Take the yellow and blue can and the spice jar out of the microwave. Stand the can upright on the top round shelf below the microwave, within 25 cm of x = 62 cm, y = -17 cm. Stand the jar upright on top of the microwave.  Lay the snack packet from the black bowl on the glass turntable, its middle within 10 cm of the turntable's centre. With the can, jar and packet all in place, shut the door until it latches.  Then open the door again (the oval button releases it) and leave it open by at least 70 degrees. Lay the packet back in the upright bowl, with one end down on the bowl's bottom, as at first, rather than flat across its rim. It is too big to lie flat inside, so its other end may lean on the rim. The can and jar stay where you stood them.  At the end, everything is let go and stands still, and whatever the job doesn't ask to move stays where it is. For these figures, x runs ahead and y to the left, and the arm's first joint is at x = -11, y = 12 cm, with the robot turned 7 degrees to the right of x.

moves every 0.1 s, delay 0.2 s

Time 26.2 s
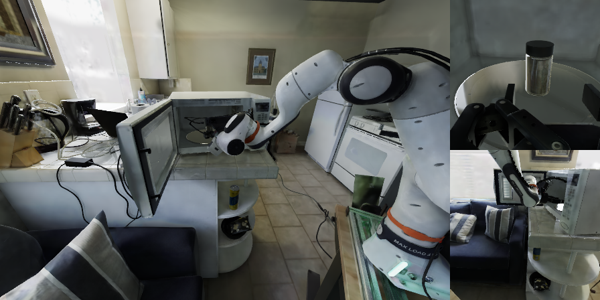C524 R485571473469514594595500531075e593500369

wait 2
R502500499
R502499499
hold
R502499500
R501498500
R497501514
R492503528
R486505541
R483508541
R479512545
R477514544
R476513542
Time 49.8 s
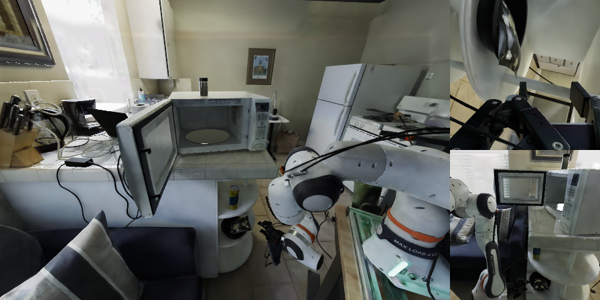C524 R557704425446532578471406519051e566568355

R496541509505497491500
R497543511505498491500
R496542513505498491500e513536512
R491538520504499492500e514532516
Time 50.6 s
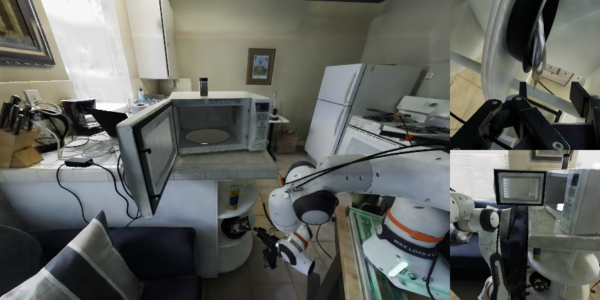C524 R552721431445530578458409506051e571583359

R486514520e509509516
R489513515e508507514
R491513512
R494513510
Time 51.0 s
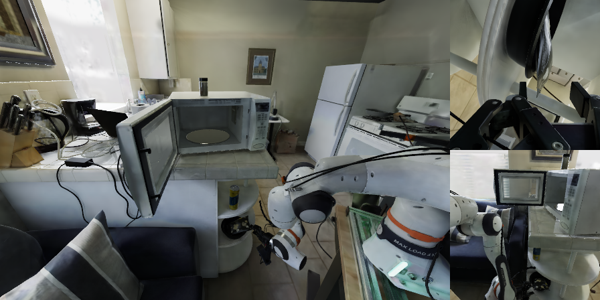C524 R548723438446530578457410505051e574586364

R494512507
R495511505
R494511505498499498500
R494511506498499498500
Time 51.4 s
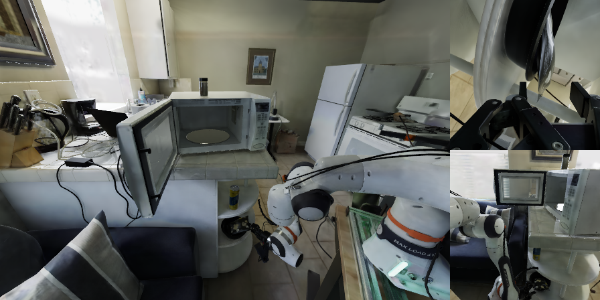C524 R546725441446530579457410506051e575587366

R495510505498499498500
R497509503497499498486
R498508502497499498486e503502505
R499508501497499498489
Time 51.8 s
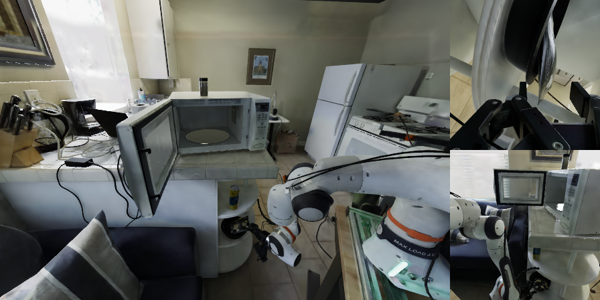C524 R545725442446530579457410505049e576588367

R500507500497499498500
R500507500498499498500
R499506499
R499504499
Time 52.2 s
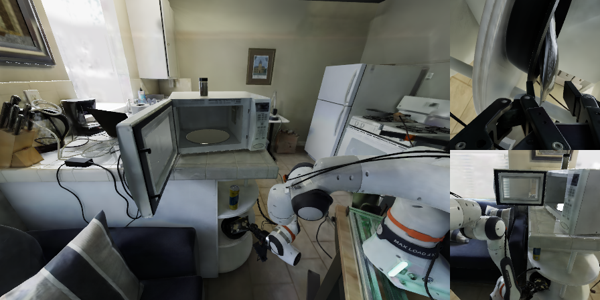C524 R545726442446531578457410506036e576588368

R499502499
hold
hold
hold
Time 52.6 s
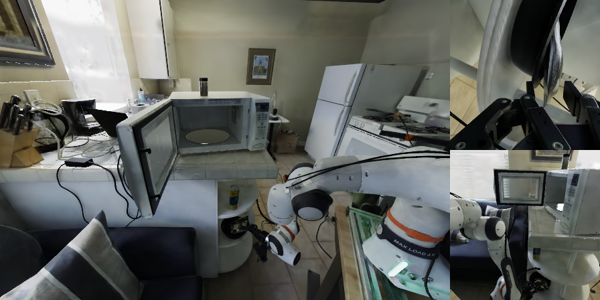C524 R545728442446533577456411507036e576589368

R500499501500500500464
R500499501500500500464
R500500500500500500467
R500500500500500500477
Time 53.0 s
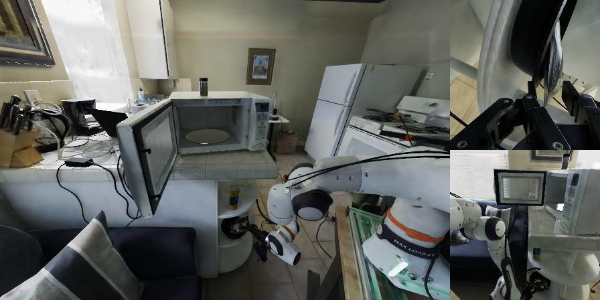C524 R545728442446533577456411507029e576589368

R500500500500500500486
R500500500500500500495
hold
hold
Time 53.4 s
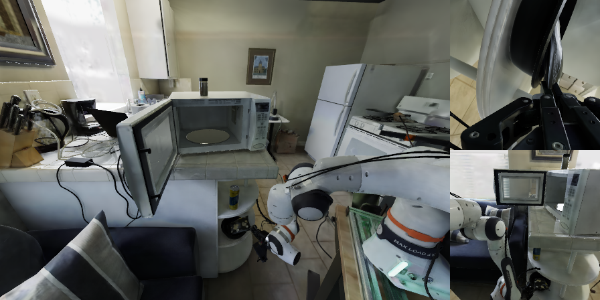C524 R545727442446532577456411506004e576588368

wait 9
R501485499
R501470499
R503452496
R504436492
R509428476498502503497
R514426461498503504497
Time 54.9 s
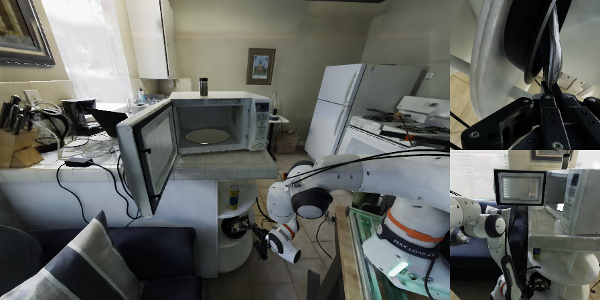C524 R545722443446533577454411506003e574582366

R514441463498502504497e479443473
R510454457498505507497e485456474
R504464455498507510497
R499470451498510513497
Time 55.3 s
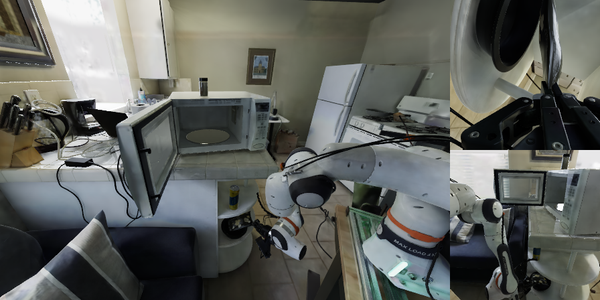C524 R547710436446535577455411509003e569570363

R498475460499509512497
R497475461499509512497
R496475461498510513497
R496475458498511514497
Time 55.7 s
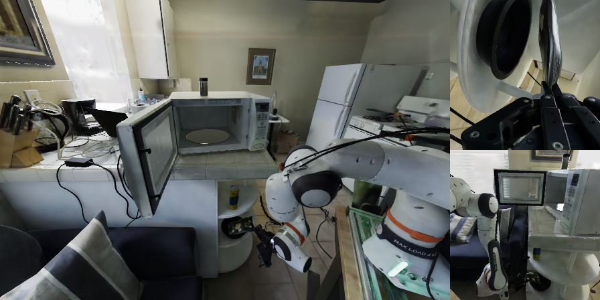C524 R545706421449533580464408515003e566565356

R497476465499509512497
R496476463499509512497
R497476462499509512497
R496475458498510513497
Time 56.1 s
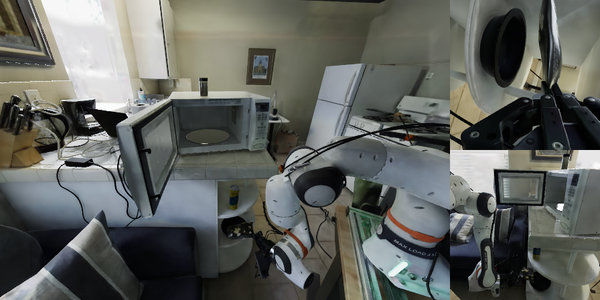C524 R543704409453532582475406522003e565563354

R497476465499509511497
R497474464499509512497e497485481
R497473463499510513497e497485480
R496472459498511515497
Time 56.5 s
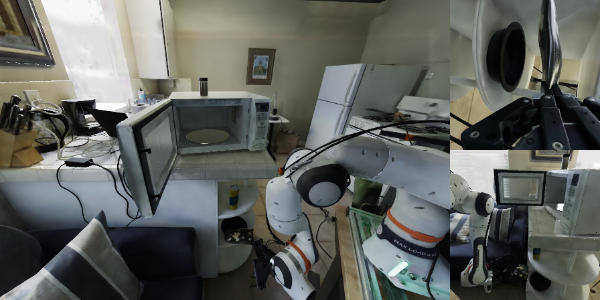C524 R541702398457531585484405527003e565561351

R496474465499509513497
R496472469499508513497
R496469473500509514497
R497464475499510516497
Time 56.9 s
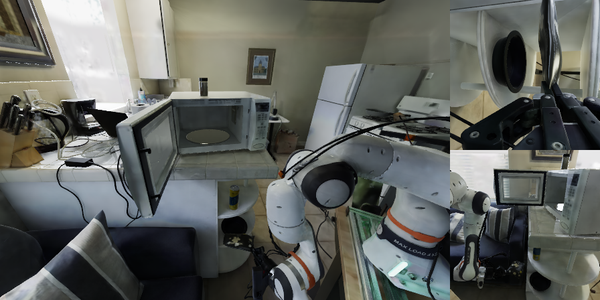C524 R538699385461531587498405533003e564559346

R496460474498511517497
R495449475497511521497
R496439477497512523497
R498428483496512526497
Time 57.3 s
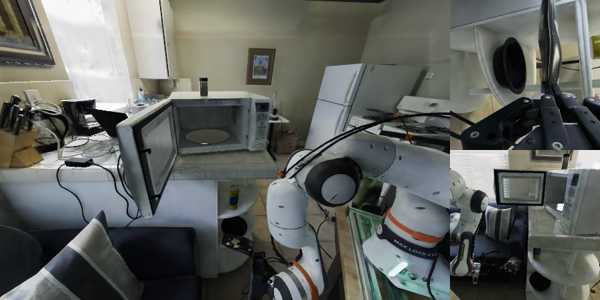C524 R536693377465529589515408536003e564555344

R500420489496511527497e508436494
R501415494495511528497e512429496
R503412498495511528497
R506430500497508520497
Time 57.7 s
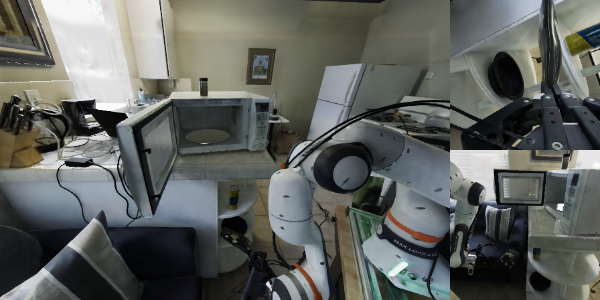C524 R532680371467527591538416539003e565546343

R507430500497508520497
R508429500497509522497
R508423500496510525497
R506416499496511527498
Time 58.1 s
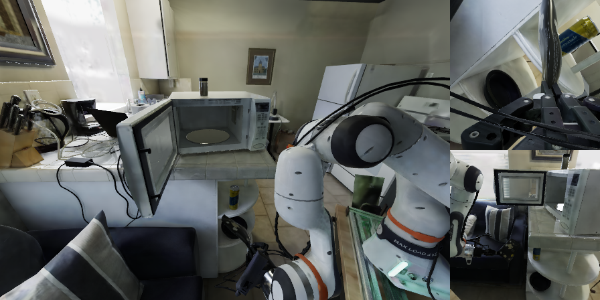C524 R529661369470526592560431540003e569529343

R505413498495511528498
R505411498495511529498
R506412499496511529498e545434492
R507413499496511529498e548436489
